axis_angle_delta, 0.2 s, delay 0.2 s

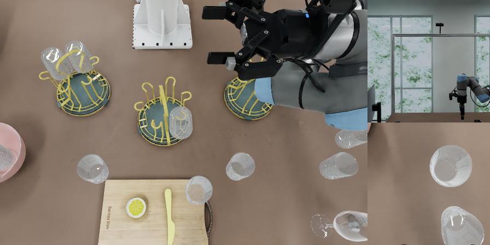R 306 -718 179, 0 2 -100, -23 -97 -1, 79. L 565 52 542, -1 -100 0, -100 1 0, 88. Camera 834 -16 815, -40 9 -91, 7 100 7

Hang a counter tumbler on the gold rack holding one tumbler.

right position: -4.9 -6.8 -0.7; rotation: 0.14 -0.08 -0.99 17.6
left position: 0.0 0.0 0.0; rotation: -0.01 0.09 1.00 0.1; gripper: 8.7
